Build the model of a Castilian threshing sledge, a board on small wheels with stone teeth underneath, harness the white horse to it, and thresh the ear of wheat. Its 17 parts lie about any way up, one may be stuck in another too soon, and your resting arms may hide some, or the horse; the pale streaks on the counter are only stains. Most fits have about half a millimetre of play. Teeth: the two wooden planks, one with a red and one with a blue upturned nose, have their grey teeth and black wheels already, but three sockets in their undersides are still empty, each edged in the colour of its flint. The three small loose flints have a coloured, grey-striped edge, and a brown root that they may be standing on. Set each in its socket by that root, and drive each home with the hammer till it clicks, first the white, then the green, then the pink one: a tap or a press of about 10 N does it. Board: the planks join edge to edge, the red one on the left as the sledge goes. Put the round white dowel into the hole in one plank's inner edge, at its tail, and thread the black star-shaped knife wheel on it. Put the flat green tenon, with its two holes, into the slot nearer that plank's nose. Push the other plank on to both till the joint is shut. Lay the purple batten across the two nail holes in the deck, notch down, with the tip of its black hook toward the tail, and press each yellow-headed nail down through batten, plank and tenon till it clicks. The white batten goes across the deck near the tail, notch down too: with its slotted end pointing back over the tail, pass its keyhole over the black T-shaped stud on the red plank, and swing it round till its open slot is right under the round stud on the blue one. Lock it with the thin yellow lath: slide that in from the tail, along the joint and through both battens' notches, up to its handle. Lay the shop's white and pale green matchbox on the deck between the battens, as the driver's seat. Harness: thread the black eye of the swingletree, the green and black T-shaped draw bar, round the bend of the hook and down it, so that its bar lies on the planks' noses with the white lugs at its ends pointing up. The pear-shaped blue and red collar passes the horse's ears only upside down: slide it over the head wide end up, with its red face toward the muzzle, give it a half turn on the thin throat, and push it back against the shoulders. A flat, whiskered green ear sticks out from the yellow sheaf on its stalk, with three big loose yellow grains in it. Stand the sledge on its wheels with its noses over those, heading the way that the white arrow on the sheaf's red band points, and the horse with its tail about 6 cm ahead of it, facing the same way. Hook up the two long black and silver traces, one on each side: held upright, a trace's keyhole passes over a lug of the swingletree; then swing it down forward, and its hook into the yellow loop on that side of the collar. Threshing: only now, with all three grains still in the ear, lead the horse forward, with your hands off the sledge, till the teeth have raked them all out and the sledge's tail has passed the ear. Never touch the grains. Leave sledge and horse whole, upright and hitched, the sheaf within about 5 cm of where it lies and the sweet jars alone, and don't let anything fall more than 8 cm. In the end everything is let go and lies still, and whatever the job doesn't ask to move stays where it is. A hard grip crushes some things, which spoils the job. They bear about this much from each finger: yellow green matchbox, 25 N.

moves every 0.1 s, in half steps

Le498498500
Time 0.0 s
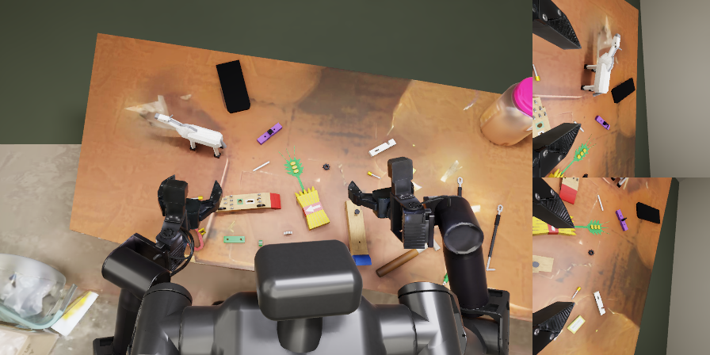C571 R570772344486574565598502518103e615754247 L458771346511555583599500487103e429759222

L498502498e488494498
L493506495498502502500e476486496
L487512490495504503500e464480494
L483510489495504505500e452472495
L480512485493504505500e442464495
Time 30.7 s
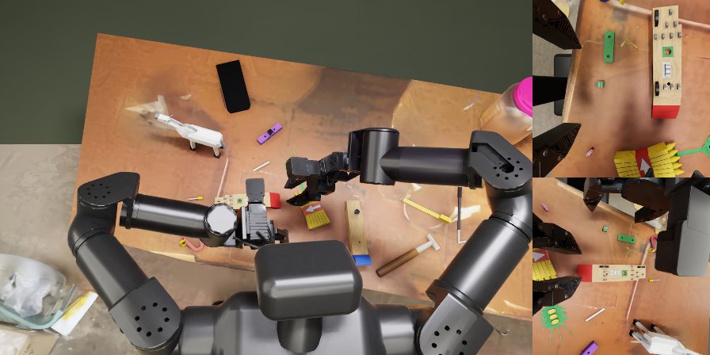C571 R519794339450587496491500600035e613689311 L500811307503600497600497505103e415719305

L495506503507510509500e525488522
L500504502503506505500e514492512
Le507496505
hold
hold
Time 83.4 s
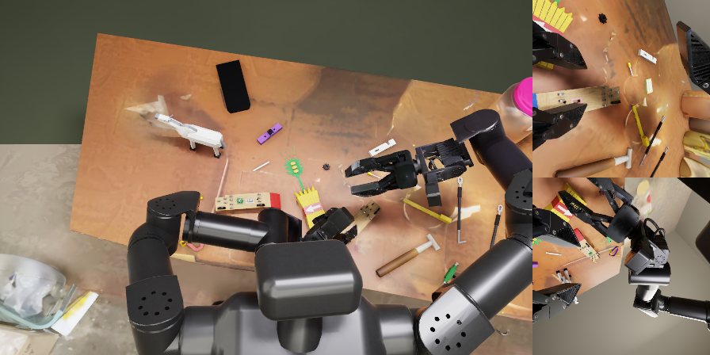C571 R554766339407534488464420548056e627702298 L563810326556568547564501423054e444744303

L447496553510518502500e440464511
L439494553510522504500e434458510
L429492556512522504500e430452505
L419488554511522506500e427448501
L409488549509524509500e426446495
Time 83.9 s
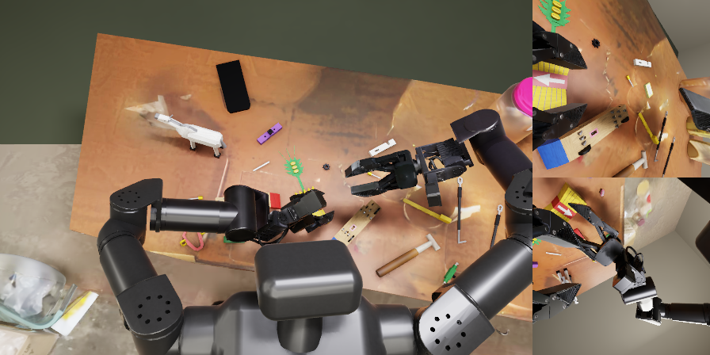C571 R554766339407534488464420548056e627702298 L546808338565565539543510410054e425732304

L400484547506522511500e425442488
L390482544506522513500e424440482
L381482538505522517500e425438474
L371480533503520519500e428438469
L368476526501518518500e431440461
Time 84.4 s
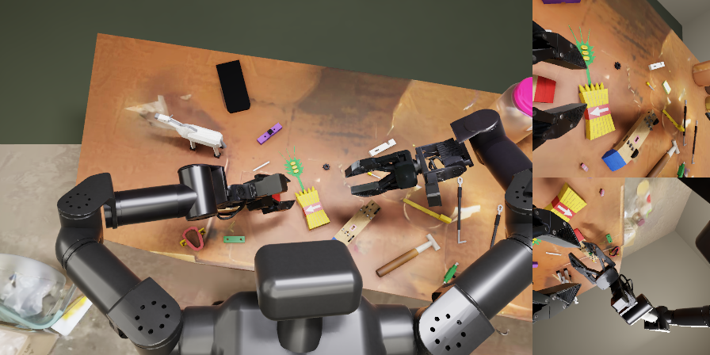C571 R554766339407534488464420548056e627702298 L518804345563573526521516403054e407717298

L363474521499514520500e436444454
L362472513497512522500e441448448
L364470505495510521500e446452445
L366466499495508519500e452456442
L371466494493506519500e457460439
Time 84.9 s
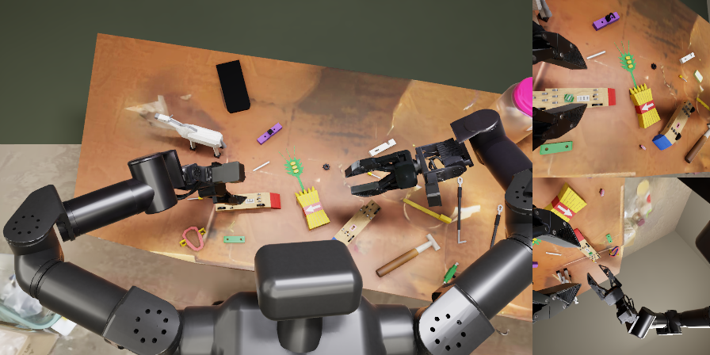C571 R554766339407534488464420548056e627702298 L484797345551585514506513401054e393705285

L376468489491504519500e463466440
L387466484491502517500e469472440
L398468480492498515500e472478443
L410470478492498513500e478482446
L422472478492498511500e483486453
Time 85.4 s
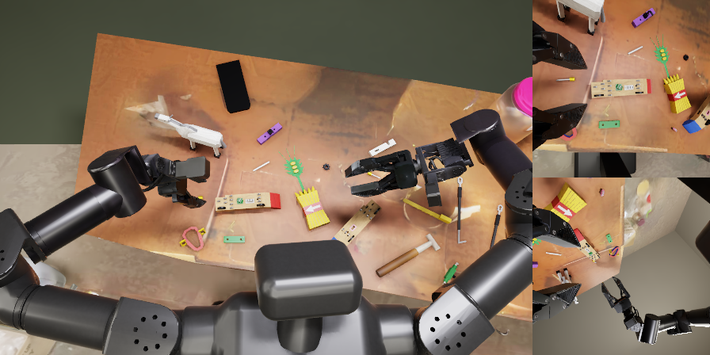C571 R554766339407534488464420548057e627702298 L459790340539592505503505400054e387700272

L434476480495498509500e486490459
L450482482495498507500e491492466
L466488485495498505500e494496477
L479492491e496498485
L492496497e499498494
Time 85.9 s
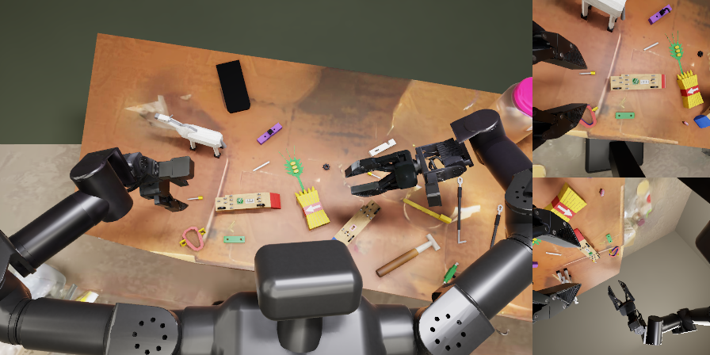C571 R554766339407534488464420548057e627702298 L448786335534594502504500400054e384698265

L498500500
hold
hold
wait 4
R495508495500496498500e495502505
R479532479502486488500e488500512
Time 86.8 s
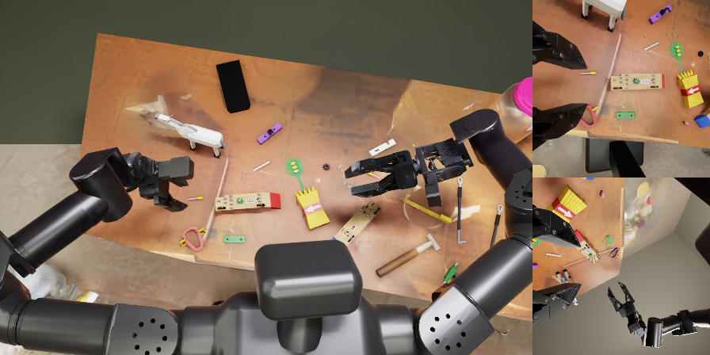C571 R554768338408537486461421547057e626701299 L447786335534594502504500400054e384698265

R456562459506472477500e478496523
R441586436511458467500e468490534
R437600423516448460500e459486540
R444604416523440455500e451484543
R456602418530436452500e445480544
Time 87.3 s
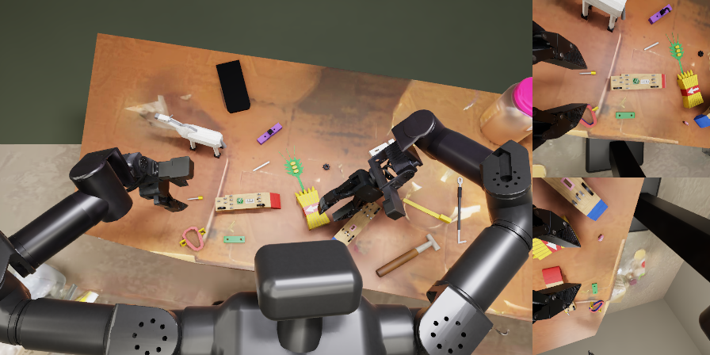C571 R543794322440570462422438510057e617699308 L447786335534594502504500400054e384698265

R469594428536436453500e441476543
R477578440541436456500e437474543
R481558453544438462500e435472539
R481538465545444469500e436472533
R482522473544450477500e439474527
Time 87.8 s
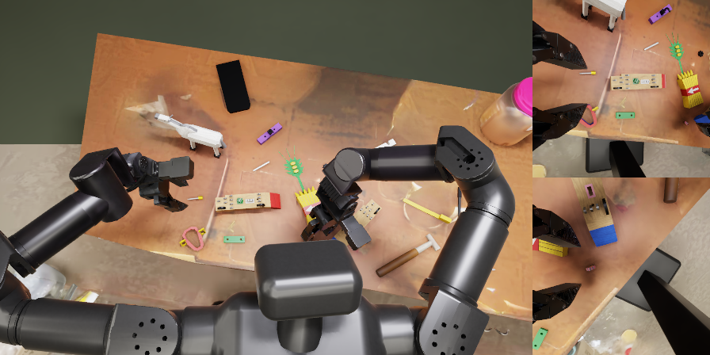C571 R539811312486596476415476453057e603693317 L447786335534594502504500400054e384698265

R482506475537458482500e446476522
R483498477530466487500e453480517
R485494481523474494500e464484511
R492494487513486496500e479490505
R497498493504494499500e491496503
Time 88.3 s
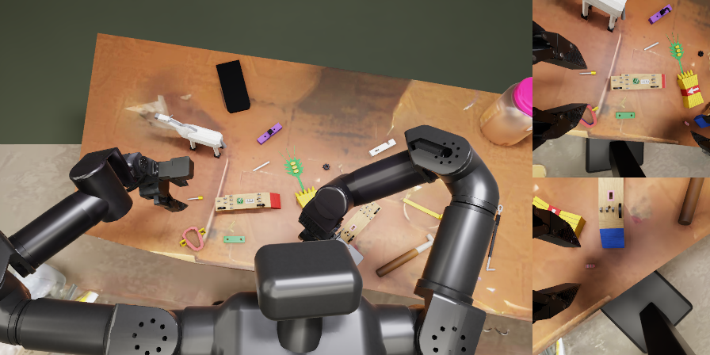C571 R535811308500600500429500429057e593689320 L447786335534594502504500400054e384698265

hold
hold
hold
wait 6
R502510500500500500476
R502520498500500500476
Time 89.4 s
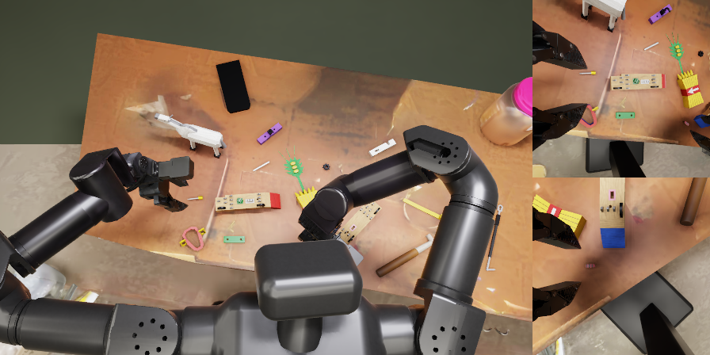C571 R535811308500600500430500428051e592689321 L447786335534594502504500400054e384698265

R503526496500500500482
R503524494498500500493
R503516496
R502514498
R503516496
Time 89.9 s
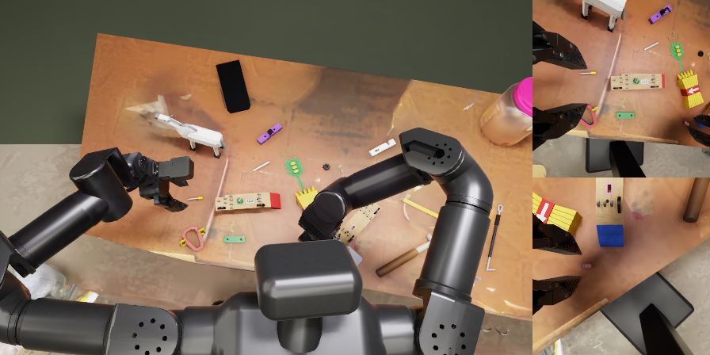C571 R535816308500600500430500428033e591692321 L447786335534594502504500400054e384698265

R503518496
R503516496
R500514498e506520499
R500512498e507520497
R501512496
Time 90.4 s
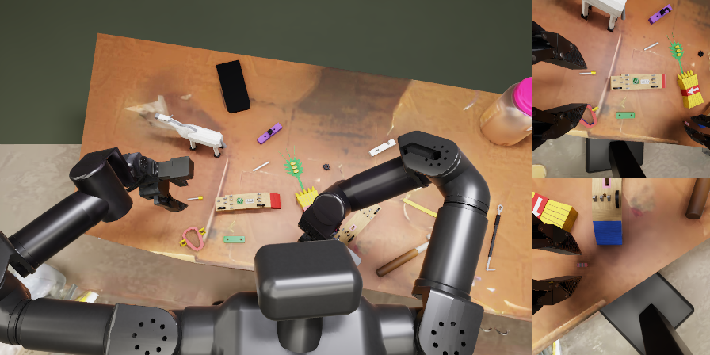C571 R535819307500600500430500428033e592696321 L447786335534594502504500400054e384698265

R502510498
R502508500
R502508500
R502510498
R502510498
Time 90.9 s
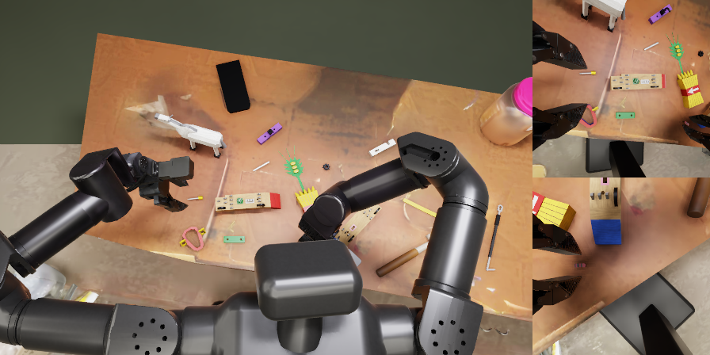C571 R536822307500600500430500428033e592697321 L447786335534594502504500400054e384698265

R500510498
R500508500
R500508500
R500508500
R500510498e507516497
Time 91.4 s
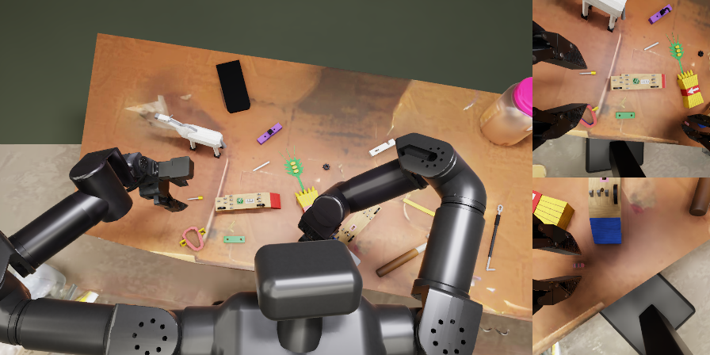C571 R536823307500600500430500428033e591699321 L447786335534594502504500400054e384698265

R502510498e509518497
R502508498
R502506500
R500504500500502500467
R500502498500502500467
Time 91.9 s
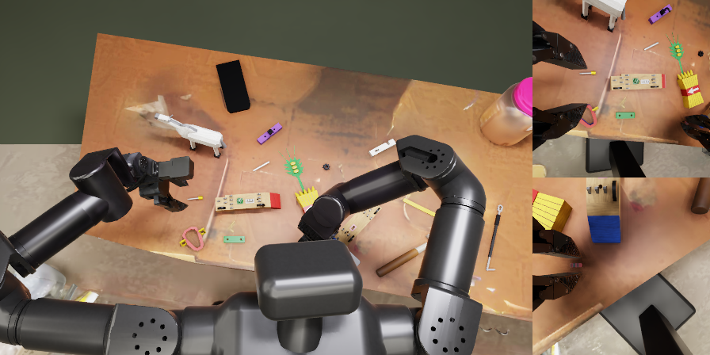C571 R536825307500600500430500428014e592700320 L447786335534594502504500400054e384698265

R500500498500500500478
hold
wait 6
R500470500
R500438500
R497422506
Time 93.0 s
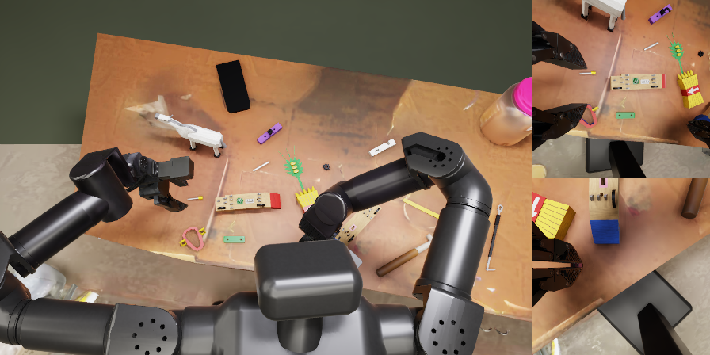C571 R536817306500600499430499428006e594697320 L447786335534594502504500400054e384698265

R497422508
R499452508
R499482508
hold
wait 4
R502500502500508500495e507502497
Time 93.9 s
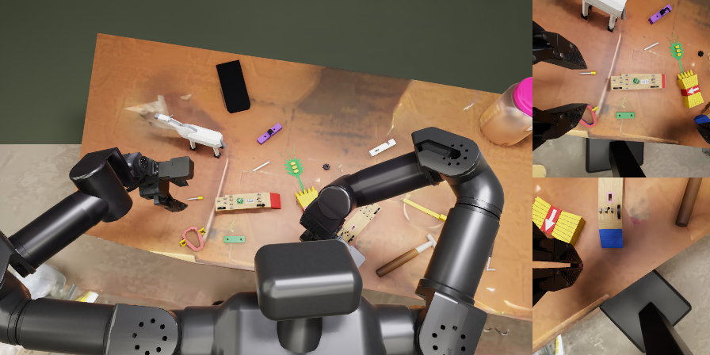C571 R536809307500600500430500429006e597691319 L447786335534594502504500400054e384698265

R507500509495526503495e526504490
R513500520491552507495e552508480
R525500534489574506495e572514467
R542502545487590504495e586518455
R561506550485600504495e592520441
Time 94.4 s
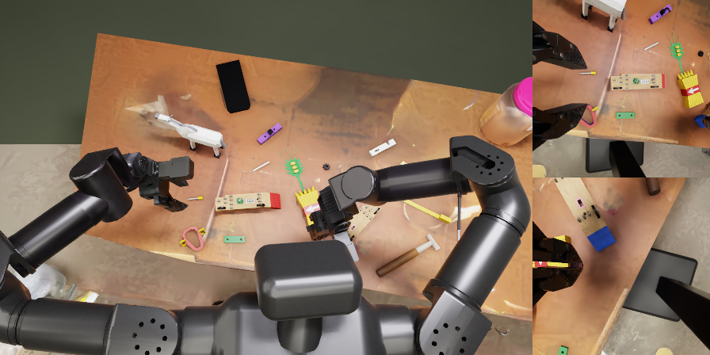C571 R542808314493599492402491482006e612693311 L447786335534594502504500400054e384698265

R579510551484606501495e592520431
R596514543480604497495e584518426
R603518530481594495495e572518426
R597518517483582495495e559514430
R578514506486562496495e543510444
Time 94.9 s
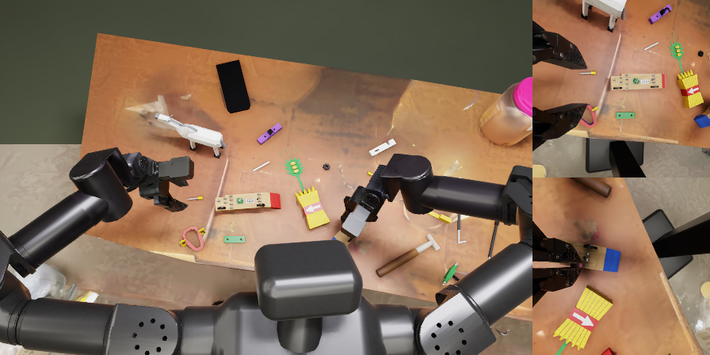C571 R564811322485598485422498562006e630697295 L447786335534594502504500400054e384698265

R550510502492538497495e526506466
R521506497496514499495e510502485
R504504499
hold
hold
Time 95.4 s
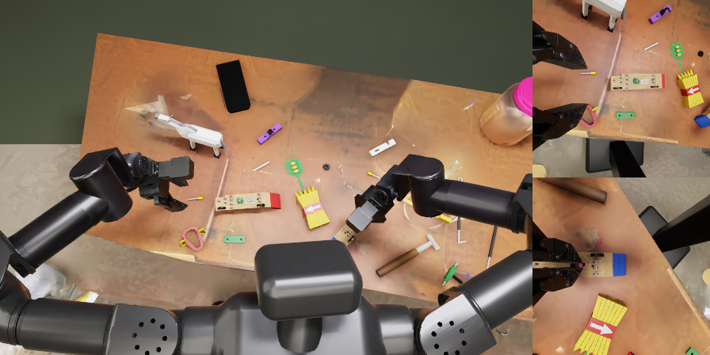C571 R569812322484597484429500571006e633697291 L447786335534594502504500400054e384698265

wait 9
R502502500
R502506500
R502508498
R502508498
R502508500
R504508501
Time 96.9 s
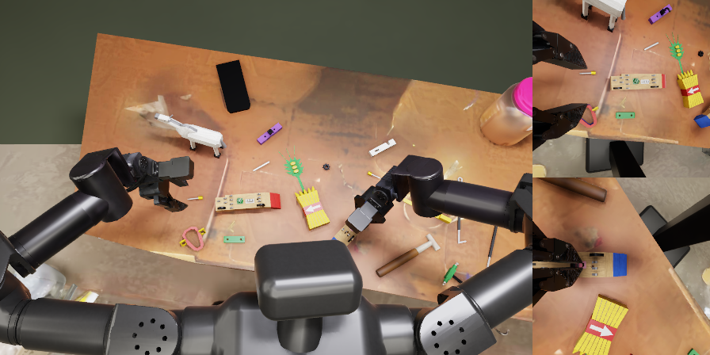C571 R569814322484597484429500571006e633698291 L447786335534594502504500400054e384698265

R502506498
R502504498
R502504500
R502504500
hold
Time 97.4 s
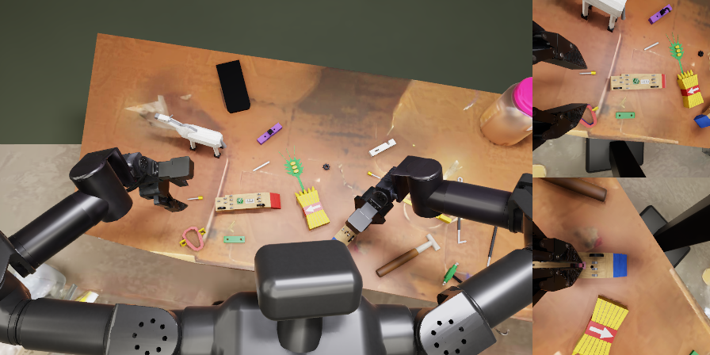C571 R569815322484597484429500571006e633698291 L447786335534594502504500400054e384698265

R502502500
R504502503
R504502503
R504502503
R504502503
R502502502
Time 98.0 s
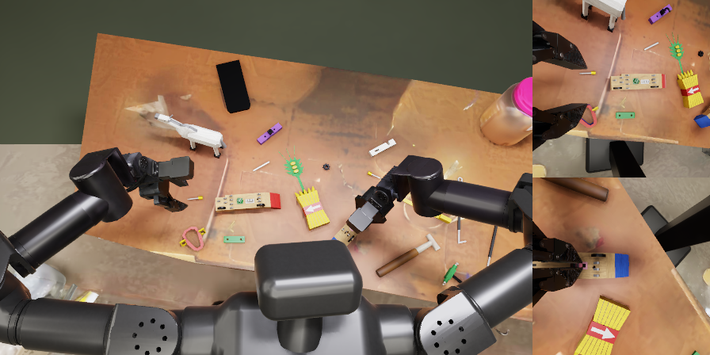C571 R570815322484597484429500571006e633698292 L447786335534594502504500400054e384698265

hold
hold
R500500500
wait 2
R500494500e502496498
R498482498e505490495
R496478497e505488493
R500486500e505494495
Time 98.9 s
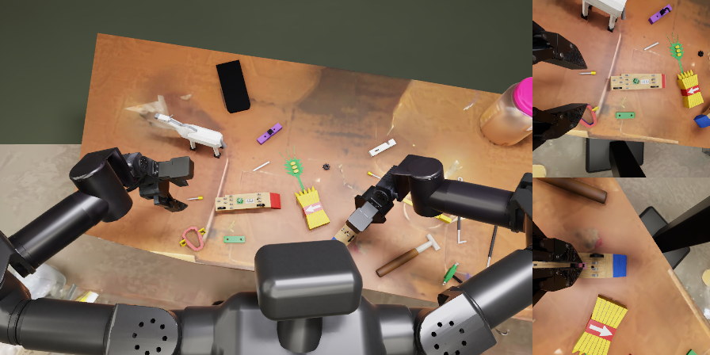C571 R569813322484597484429500570006e633697291 L447786335534594502504500400054e384698265

R502496500
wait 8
R500502500
R500506500
R500508500
R500508500
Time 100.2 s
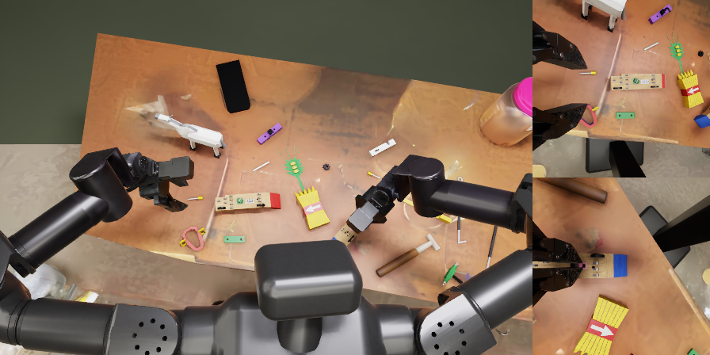C571 R569813322484597484429500571006e633697291 L447786335534594502504500400054e384698265

R500508500
R498508500
R498506498
R498504498
hold
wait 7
